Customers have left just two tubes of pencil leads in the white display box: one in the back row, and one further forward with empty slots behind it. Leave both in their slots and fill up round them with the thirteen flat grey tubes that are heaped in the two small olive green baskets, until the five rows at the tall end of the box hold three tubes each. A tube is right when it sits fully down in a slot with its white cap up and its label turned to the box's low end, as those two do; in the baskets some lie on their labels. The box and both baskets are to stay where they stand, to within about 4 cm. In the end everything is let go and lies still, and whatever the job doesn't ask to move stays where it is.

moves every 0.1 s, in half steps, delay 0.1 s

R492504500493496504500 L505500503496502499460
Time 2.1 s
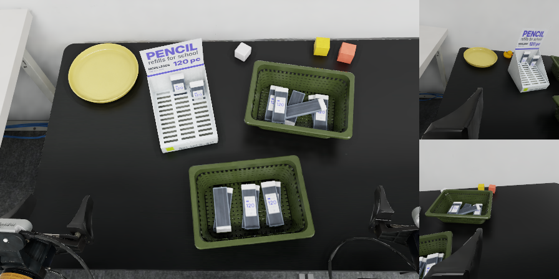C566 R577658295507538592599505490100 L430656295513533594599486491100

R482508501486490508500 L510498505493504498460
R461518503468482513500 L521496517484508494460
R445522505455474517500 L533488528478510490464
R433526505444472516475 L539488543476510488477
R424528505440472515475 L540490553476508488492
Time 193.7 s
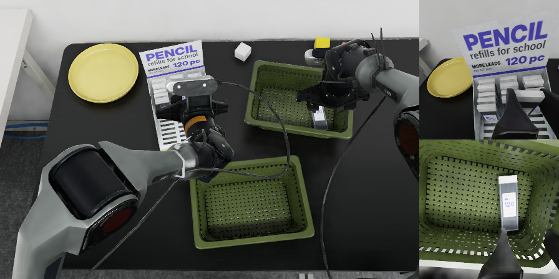C566 R558696355507599515600494495048 L479676361476542588597518518031

R502570501 L493518512
R501550502 L495514510
R501536504504500499500 L496510507
R501526504 L497506505501500498490
R499522502 L497506505
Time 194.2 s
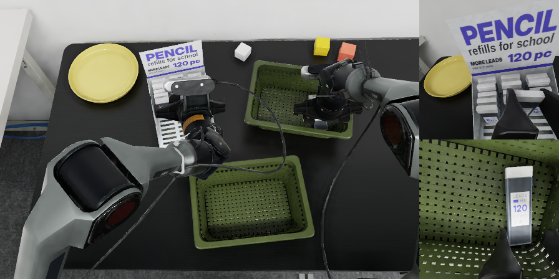C566 R558708354507599514600493496048 L478679362476543587597518517031

R497518505 L499508502
R495518506 L499508502501500498490
R496512507 L499508502501500496490
R496508509505498503500 L501510502
R495502510505498503500 L501506502501500498490
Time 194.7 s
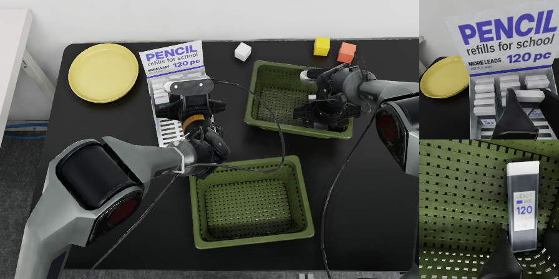C566 R559711354508599513600493496048 L478680363477542588597516518031

R495500512507498502500
R496500507 L500502500
R498502507 L500502500
R499502502 L498506499
L498508499
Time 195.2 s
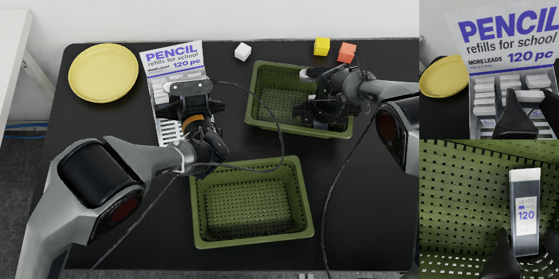C566 R558711355507598516600494496048 L478680364478542588597515518031

L498510499
L498508499
L498508499
L497506497
L497504497
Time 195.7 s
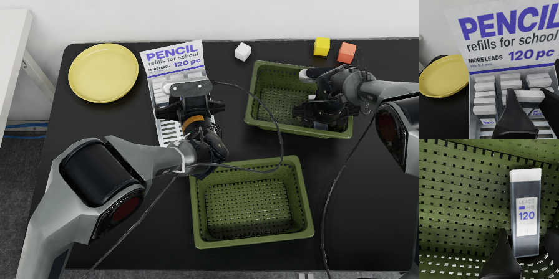C566 R558711355507598517600494496048 L478681364478541588597514518031

L497504497
L497504497
L498504499
L498504499
hold
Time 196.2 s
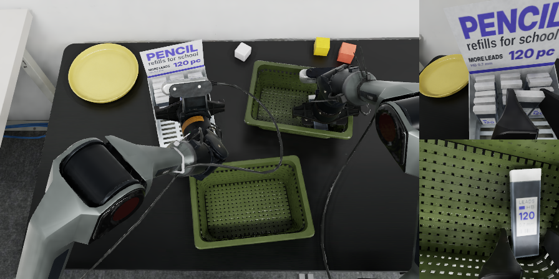C566 R558711355507598517600494496048 L478681364478541588597514518031

hold
hold
hold
R500500500498500501474 L498500501499500496490
R500500500498500501474 L496500501
R500500500498500501488 L492500502499500488490
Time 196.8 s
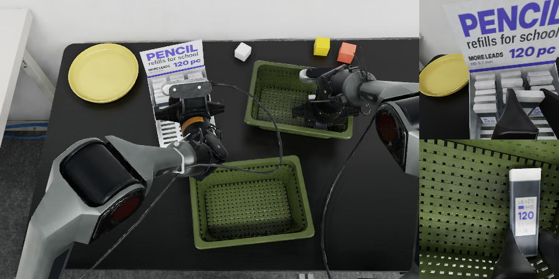C566 R558712355507598517600494496035 L478682363478542588597514518031

R500500500500502500490 L488500501501498483490
R500496500500502500490 L486502502503498480490
R500492500498502501491 L485504500503498480490
R500468500 L490506501502500485490
R499442504 L494506502503500489490
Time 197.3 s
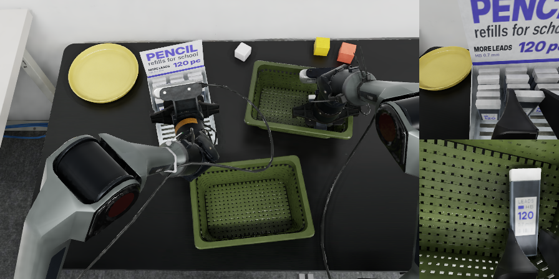C566 R558711355507598516600494496032 L475684363482544588598504518031

R500406506 L498502501503500495514
R499378513 L501498502501500498508
R498358509507494494490 L499494498
R499350502509490489490 L499492496
R500358494516478468490 L503478482
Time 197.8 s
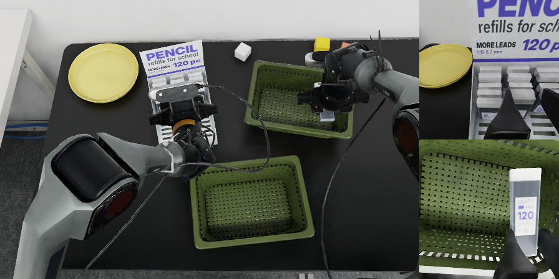C566 R558696355508599515600493496032 L475685363484544588598501518039

R501368487521466450490 L507460473
R501384487531454433490 L522434460498502480500
R506398486537450425490 L537416454496504464500
R507404488543444425490 L559408466490510436500
R504402493548442428490 L576406482484514415500
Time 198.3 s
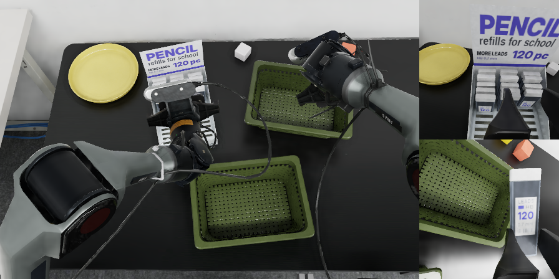C566 R558671351536585537586454520032 L478675358491547588598490516039

R495398497552438435490 L590406495476518403537
R485394500556434442490 L595402504471520398537
R459398516551440454490 L602390508467524401522
R432402532544446466490 L609380508464528404500
R420420542531464479490 L610374506461534414500
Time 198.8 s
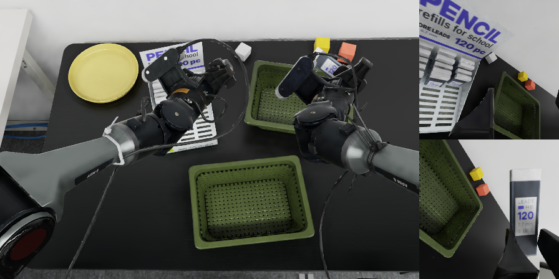C566 R555654351539550577546416530032 L497657357535555576573433514075

R423438543521478488490 L609372504456538419500
R449456531513492496490 L605404509459534439500
R471472521508498498490 L601442519468532459500
R488480510506500498490 L589486526479520477500
R495482506 L579512527487512489500
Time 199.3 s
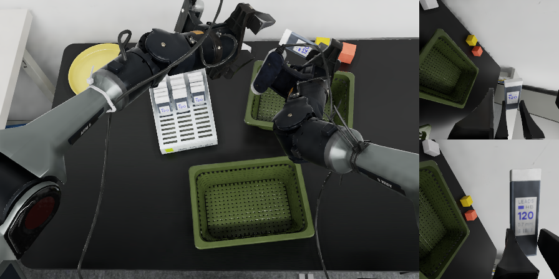C566 R543647357530540587536411528032 L516638361571546553540411523075

R497484505 L554514520494506495500
R497484505 L538506510
R497484503 L523494500
R497484503 L516486497
R499486502 L512484497
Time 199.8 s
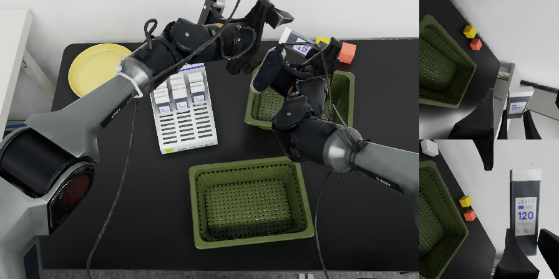C566 R543646357531539587536411527032 L526642366575546547538411528075

R499490502 L511486495
R498494501 L511488495
L511488495
L509488495
L507492496
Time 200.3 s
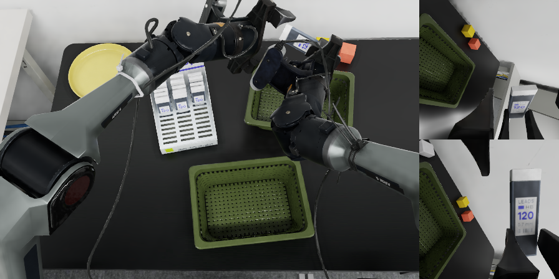C566 R543644358531538587536410526032 L526641366575546547537411527075

L504496499
hold
hold
hold
hold
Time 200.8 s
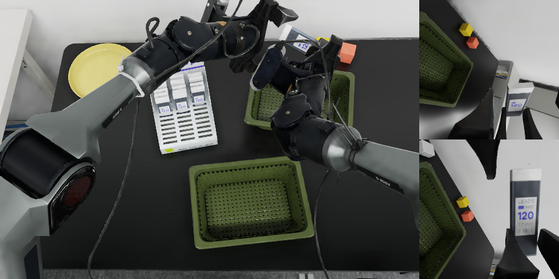C566 R543645358531538587536410526032 L527640366576545547537411526075

L502502501498500501472
L505504503496498499472
L510510505491498498485
L513514509487496498500
L512514507487498499500
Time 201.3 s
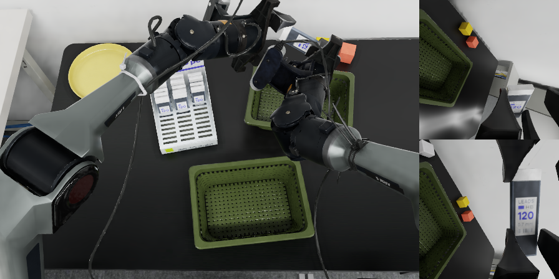C566 R543645358531538587536410526032 L528641366576546546536411529048

L510514505487498499500
L505508503494498500500
L502506501
L500502500498500501475
L500502500500500500475
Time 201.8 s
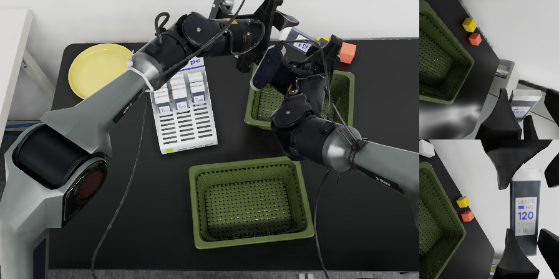C566 R543645358531538587536410526032 L530643367576548544535413534048

L498502501500498500488
L498502501501498502492
L498502501501498502492
L498500501500498500492
L500500500
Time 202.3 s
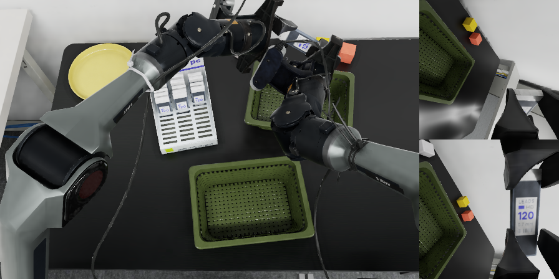C566 R543645357532538587536410526032 L530643367576548544535413534032

hold
R501500502500500500515
R501500502500500500515
R500500500500500500509
L499496502
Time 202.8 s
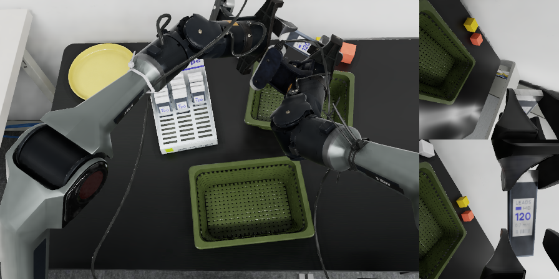C566 R543644358532538587536410526045 L530644367576548544535413535032

L499496502
L499496502
R495498491 L501496504
R491494482 L502496506
R487490454 L510498520502500501490
R488490429 L516502535504500501490
R527500428498510499500 L509516533512498507490
R566508441497516497500 L500526523520496511490
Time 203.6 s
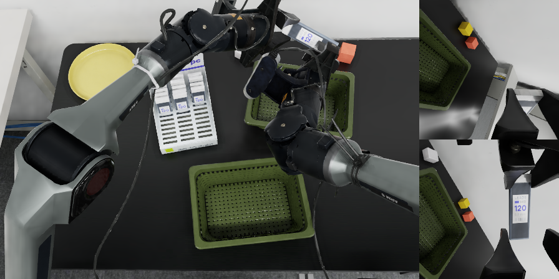C566 R540641350530537588536410525045 L532642371575547547534412532032

R586516465497518497500 L479530500531490520490
R587516483498516501500 L459532481539484528490
R559514494498512501500 L439530461547480541490
R530510496 L427522455554478549490
R510510497 L413524452556476565490
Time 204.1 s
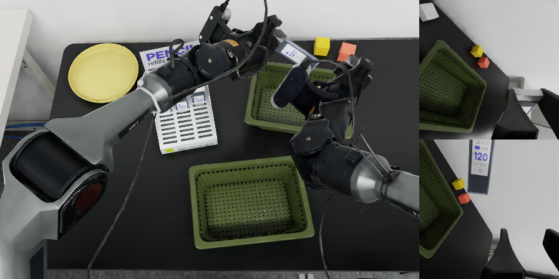C566 R553642345539537585537410522045 L524650368562547563550415515031

R506510498 L401532452555472582490
R506510498 L394536451546470595490
R506510498 L394536449538470602490
R503510497 L398534450526472605490
R502506499 L401534452518472605490
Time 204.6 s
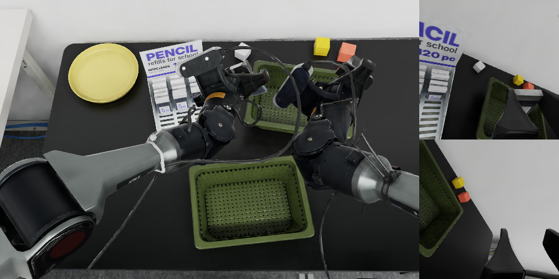C566 R553642345539537584537410522045 L507656358526545585586449501031

L410540463507472596490
L420552475498474586490
L442560502494480558490
L465556525493486533490
L484550538496492514490
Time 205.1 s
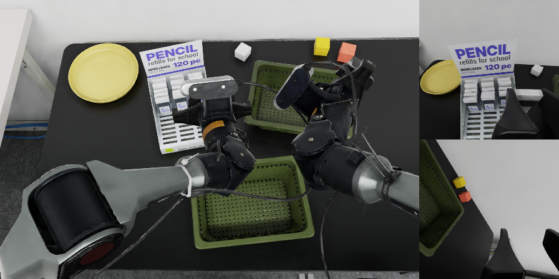C566 R554643345539537584537410523045 L491664352482542589598511515031

L488546545497494505490
L489542543
L495538541
L501532533
L503526526
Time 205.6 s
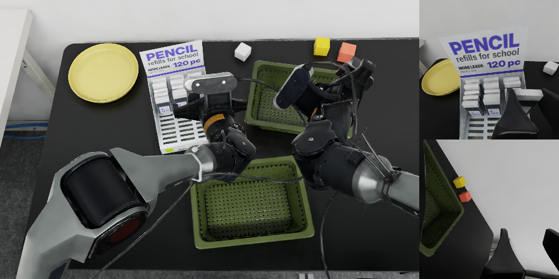C566 R554643345539537584537410523045 L488672359476542588597516519031

L503518518
L503512512
L503510510
L502508508
L502508506
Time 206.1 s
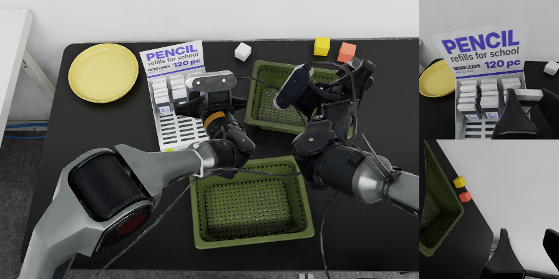C566 R554643345539537584537410523045 L488674361476542588597516519031

L502508506
L502508506
L502506506
L501504504
hold
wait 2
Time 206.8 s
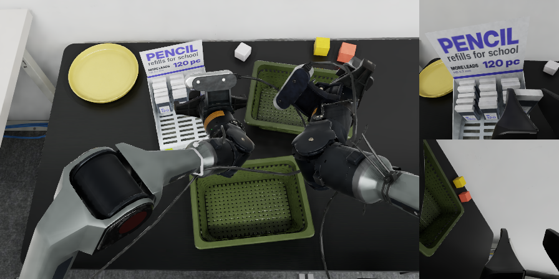C566 R554643345539537584537410523045 L489675362477542588597515518031

L498502501
L499506502
L497510505
L496516507498500499490
L496516507
L496514507
L497510505
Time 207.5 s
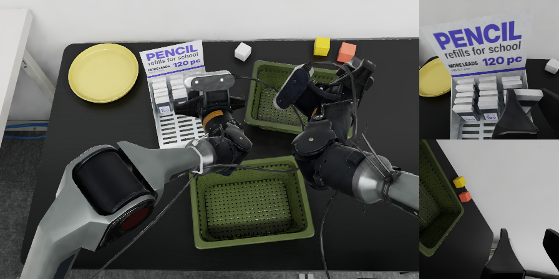C566 R554643345539537584537410523045 L488677363477543587597515518031

L499508504
L499506504
L499506504
L501506504501500498490
L501508504
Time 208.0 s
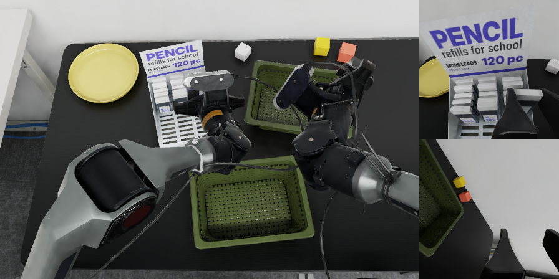C566 R554643345539537584537410523045 L488679364478543587597515518031

L502506501501500496490
L504502501
L502500501
hold
L500502500
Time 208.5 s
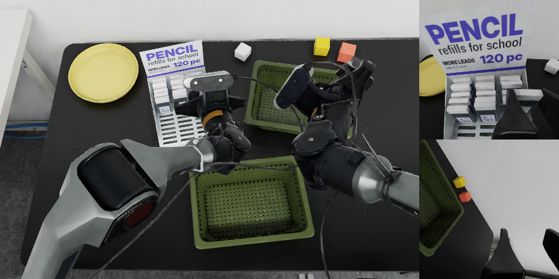C566 R554643345539537584537410523045 L488680365478543588598513518031

L500504500
L500506500
L498508501
L498506501
L498504499
L499504498
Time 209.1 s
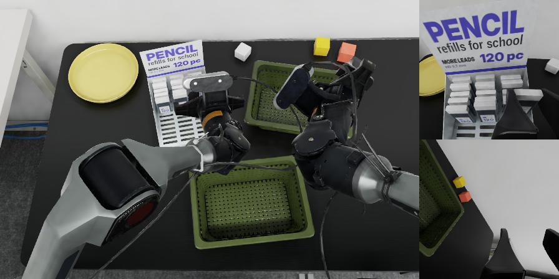C566 R554643345539537584537410523045 L488681365478543588598512518031

hold
hold
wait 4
L498502499499500498490
L496502499501500496490
L491504498501500489490
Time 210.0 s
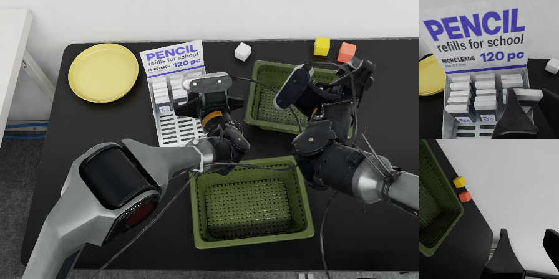C566 R554643345539537584537410523045 L488681365479543588598512518031

L487502498502500485490
L487504498501500483490
L487502499504500484490
L492504500503500489490
L496506501502500493490
